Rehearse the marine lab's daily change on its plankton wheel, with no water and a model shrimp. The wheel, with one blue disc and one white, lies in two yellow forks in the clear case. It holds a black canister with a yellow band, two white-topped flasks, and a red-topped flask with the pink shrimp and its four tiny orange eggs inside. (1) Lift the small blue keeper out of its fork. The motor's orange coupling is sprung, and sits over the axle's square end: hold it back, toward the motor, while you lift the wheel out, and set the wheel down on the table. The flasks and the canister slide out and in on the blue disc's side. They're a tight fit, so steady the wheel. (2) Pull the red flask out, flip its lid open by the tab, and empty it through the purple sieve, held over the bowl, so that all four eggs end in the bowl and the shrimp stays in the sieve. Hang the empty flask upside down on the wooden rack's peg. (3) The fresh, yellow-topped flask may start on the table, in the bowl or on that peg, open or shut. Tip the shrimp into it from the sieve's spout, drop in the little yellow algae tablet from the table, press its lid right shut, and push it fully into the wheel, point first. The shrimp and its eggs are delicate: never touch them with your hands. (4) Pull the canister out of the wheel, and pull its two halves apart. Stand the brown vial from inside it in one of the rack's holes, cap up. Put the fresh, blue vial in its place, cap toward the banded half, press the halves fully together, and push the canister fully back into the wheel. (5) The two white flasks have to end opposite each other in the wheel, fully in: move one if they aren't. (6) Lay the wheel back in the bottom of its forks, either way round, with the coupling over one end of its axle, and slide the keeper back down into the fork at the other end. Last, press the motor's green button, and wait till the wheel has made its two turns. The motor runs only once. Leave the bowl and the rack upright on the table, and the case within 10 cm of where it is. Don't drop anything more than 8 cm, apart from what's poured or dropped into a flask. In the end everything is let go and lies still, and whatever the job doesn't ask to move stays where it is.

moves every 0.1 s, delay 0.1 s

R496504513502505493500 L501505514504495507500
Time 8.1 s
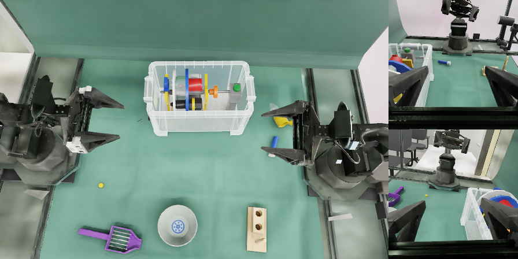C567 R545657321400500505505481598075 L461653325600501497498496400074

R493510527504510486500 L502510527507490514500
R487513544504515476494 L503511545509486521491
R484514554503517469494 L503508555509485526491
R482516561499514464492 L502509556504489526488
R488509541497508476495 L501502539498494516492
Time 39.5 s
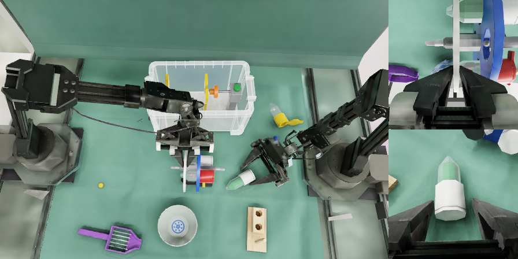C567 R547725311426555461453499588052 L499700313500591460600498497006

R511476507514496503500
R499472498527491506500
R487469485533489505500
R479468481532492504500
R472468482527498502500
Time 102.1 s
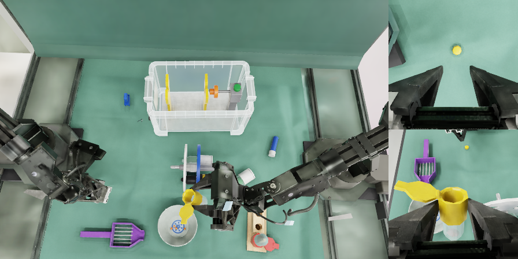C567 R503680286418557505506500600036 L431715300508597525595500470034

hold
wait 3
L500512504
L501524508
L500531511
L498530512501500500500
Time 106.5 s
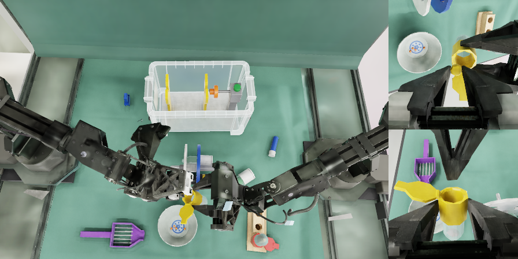C567 R503680286418557505506500600036 L497672287550587499587450495013

L505487498499501496490
L504486498499501496490
L504488498499501497490
L504487498499501497490
L503489499499501497490
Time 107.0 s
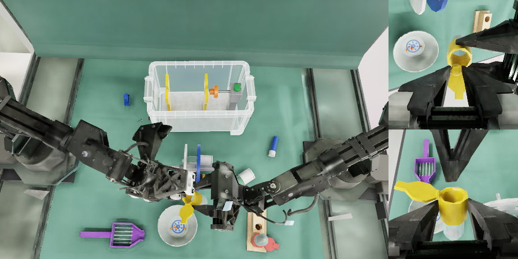C567 R503680286418557505506500600036 L498670286551586498586449495013

L501493500
L501494500
L501494500
L500495500
L500497500
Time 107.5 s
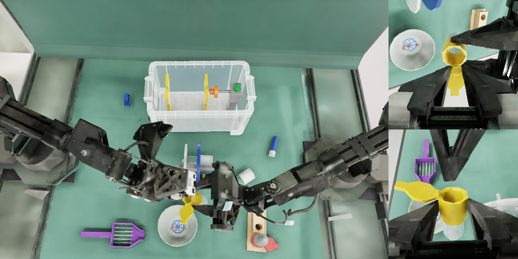C567 R503680286418557505506500600036 L499669286552585497585448495013

hold
hold
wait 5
L504508500
L509515499
L511521501
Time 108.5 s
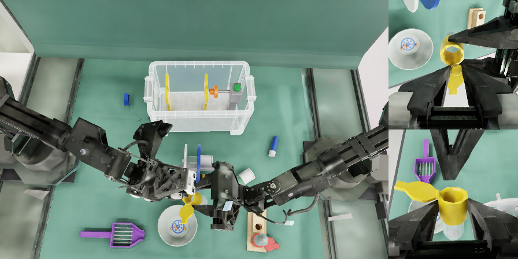C567 R503680286418557505506500600036 L500668286554584496584446496013

L509524501
L505520501502500503490
L501516501502500503490
L499513500502500503490
L499511500
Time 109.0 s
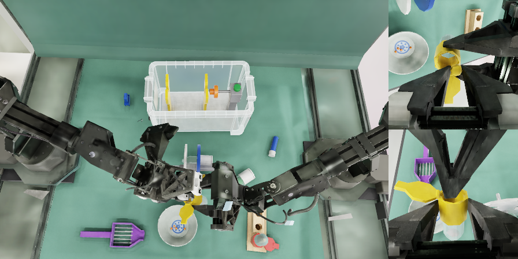C567 R503680286418557505506500600036 L503671286554584496584446496013

L499511500501500503515
L499511499501500502515
L499509500501500502512
L499506499
L498504499
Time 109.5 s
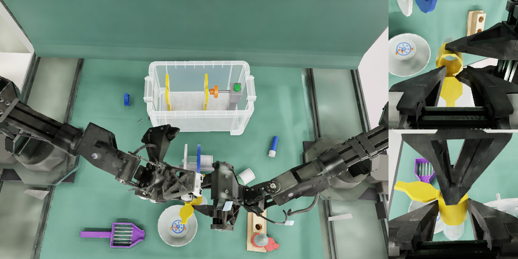C567 R503680286418557505506500600036 L503674286553585497585447495026

L498503499
L499502500
hold
hold
L495491495502499500500
L489483491505497500500
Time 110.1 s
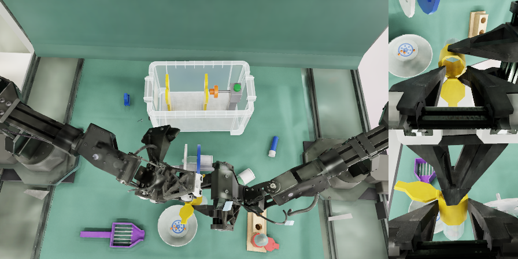C567 R503680286418557505506500600036 L502674287551586499586449496026

L489481476510495499488
L493480465515493497488
L495486459518492498486
L495488460519491498492
L499492464521489498489
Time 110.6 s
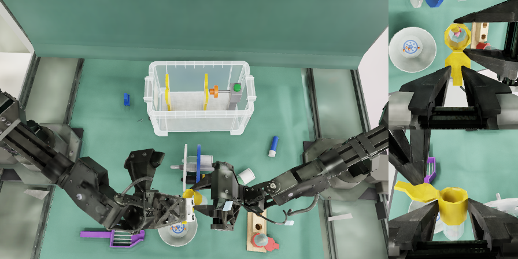C567 R503680286418557505506500600036 L497671274550583524586449495007

L503497466522488498493
L508505476520489499500
L511510486517490498500
L513510499512492498500
L511508504508494498500
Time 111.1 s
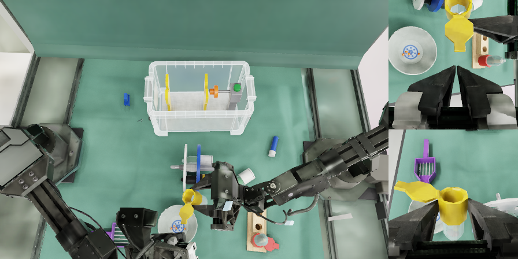C567 R503680286418557505506500600036 L499675264546572552586450493000

L508500505503497497500
L505495503
L502491512
L501490521
L497483525496501499500
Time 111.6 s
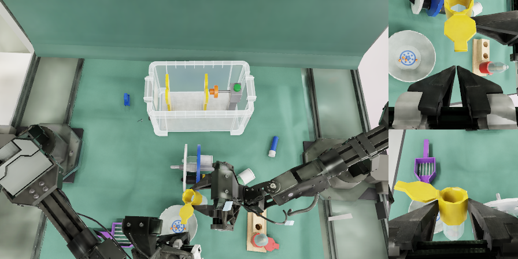C567 R503680286418557505506500600036 L501679266545569557586450492000

L494474525492502498500
L489469524485507498500
L487467526479511499500
L491471536475512499500
L495479543474512499500
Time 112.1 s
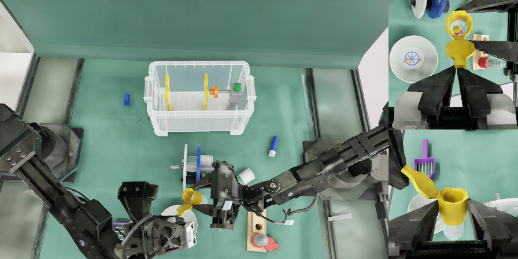C567 R503680286418557505506500600036 L497671275550580534586450492000

L502493543475512499500
L507503538476512498500
L509509527482508498500
L509511519488505499500
L509511510493502499500
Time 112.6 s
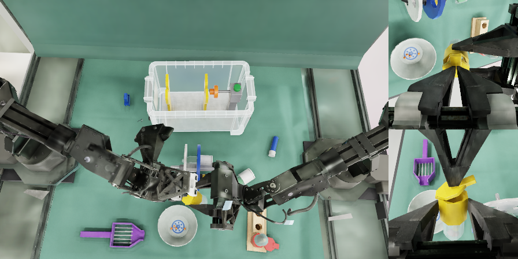C567 R503680286418557505506500600036 L500673288551586502586449494000

L509509506496501499500
L506506504
L503504503
L502503504
L502504505
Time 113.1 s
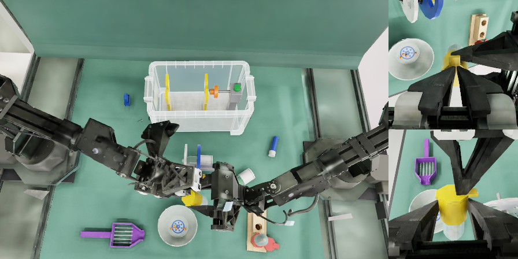C567 R503681286418558505505500600036 L502675289552585497585448495000

L502504504
R499499502 L502504505
L502503505
L502503505
L502503505
L502503505
L502503505
L502503505
L502503505
L502503504
L502502505
L502503505
L502503505
L502503505
L502504505
L494493506502501500514
L487481507504502500505
L484490515515513501505
L485498520524524500500
R501501499 L486508521529529500507
R501501498 L487511522531530500507
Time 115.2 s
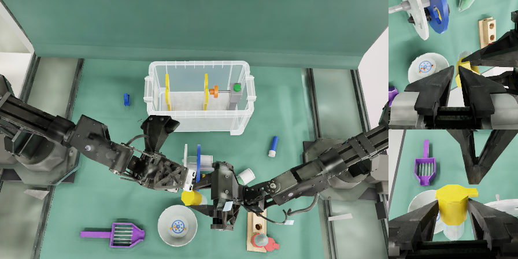C567 R503680286418557505505499600036 L497676296551586506581455462007

R506503503510495498490 L488511521531531500509
R511506507520490496490 L488511519531532500506
R514508511526486494490 L488511518531532500509
R517510512527485492490 L488511518531532500506
R518510511527485492490 L489512517531532500509
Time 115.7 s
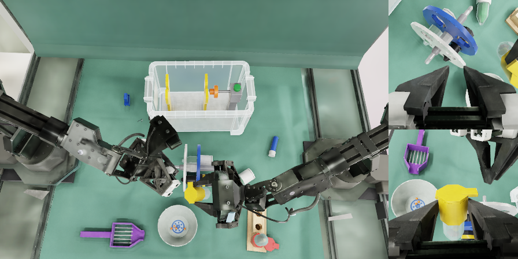C567 R506682289421561510489470595036 L492684307556580521550487414020

R518511512526485491490 L489513516531532500506
R518512512525484490490 L488514517531532500509
R518512511525483489490 L488514518531532501506
R517513512524483488490 L495514516526527500507
R516513513523483488490 L501515516521521500500
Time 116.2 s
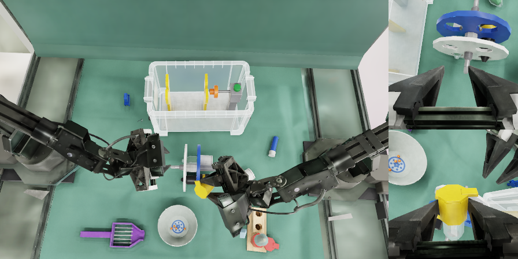C567 R512685294428568516458440568036 L487692315567569525504530405032

R516513514522482487490 L507513513512512500500
R516513515522482487490 L510513511506505500500
R515512516521482486490 L508508506
R516513515520481486490 L503505502
R515513515519481485490 L501501502
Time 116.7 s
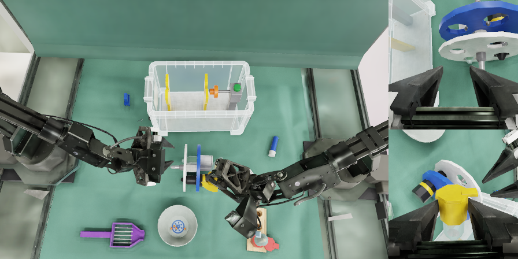C567 R517689299438576520429435526036 L490696318571566525494541409034

R515514516518480485490
R515514515517479484490
R514513515516479484490
R514513514515479483490
R514513514514478483490
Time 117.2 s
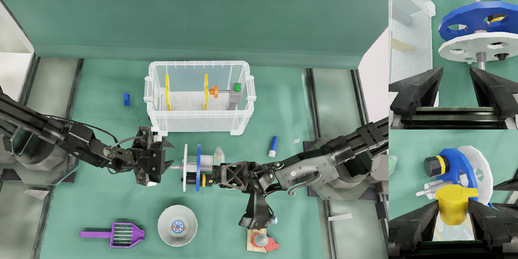C567 R522693305450584522414453481036 L490696319571566525494541409034

R512512514513477483490
R511512513511477483490
R510512513510476483490
R510513513509475482490
R510514513507475482490
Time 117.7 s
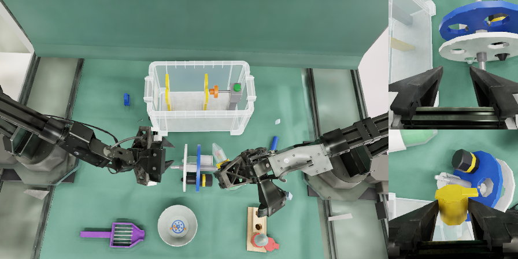C567 R527696310464591521422482440036 L490696319571566525495541409034

R509514513505475482490
R509514512504474483490
R509514512502474483490
R508513512500473484490
R509514512499473484490
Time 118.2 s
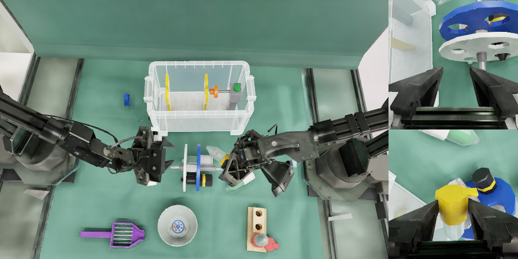C567 R530700315478597514455502411036 L490696319571566525495541409034

R507513512498473485490
R507513512496474486490
R506511509495478489490
R505510507495482491490
R505508504497490494490
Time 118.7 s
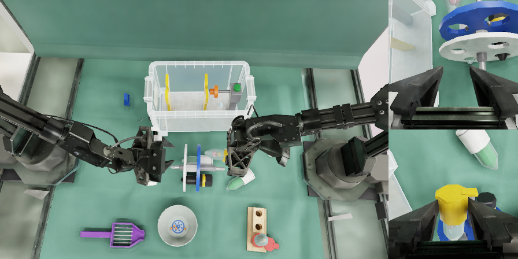C567 R532703320491600503493503400036 L490696319571566525495541409034

R504506500498496496490
R504505499499500497490
R503505499
R502505499
R503505499
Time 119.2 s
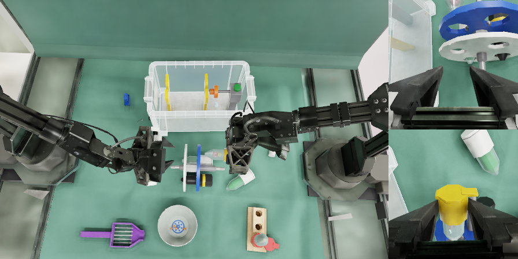C567 R532703321493600502496502400036 L490696319571566525495541409034

R502504500
R502503500
R502502499
R502501500
hold
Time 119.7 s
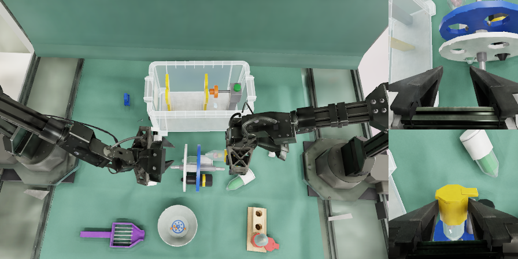C567 R532704321494600502496501400036 L490696319571566525495541409034

hold
R495502499500499499490 L508506501
R488503498 L516511502499499500500
R483501498 L518513505
R481498499 L517512505
R488498499 L515509505
R493497499 L513508505
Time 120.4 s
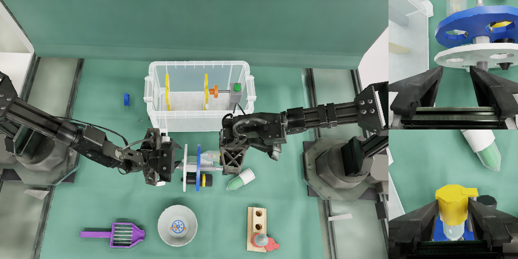C567 R528706321496600502496501400036 L495701320570567526496540408034

R496497498 L508505504
R497498499 L505501502
R498498498 L503498500
R497497499 L502498500
R498498499 L502498500
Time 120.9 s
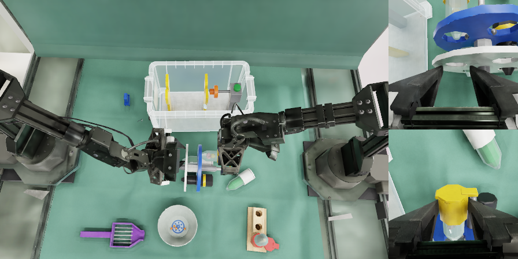C567 R527705321496600502496501400036 L498703321570567525495540408034

R498498499 L502498500
L502499500
hold
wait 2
R497500499500500503490
R493500499499500505490
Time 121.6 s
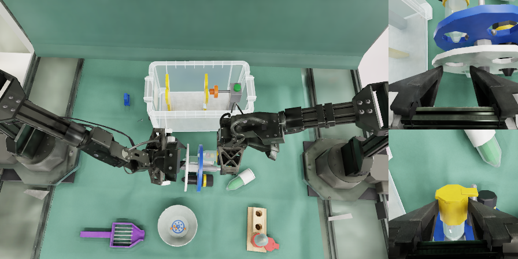C567 R526705321495600502496501400036 L498703321570566525496540408034

R494500498499500505490
R496500500499500503490
R496500500
R495500500
R492499500
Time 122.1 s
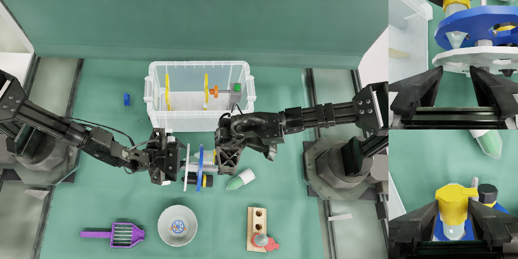C567 R524705321491600501496501400036 L498703321570566525496540408034

R490499500
R489499499
R488499499
R489499499
R490498500
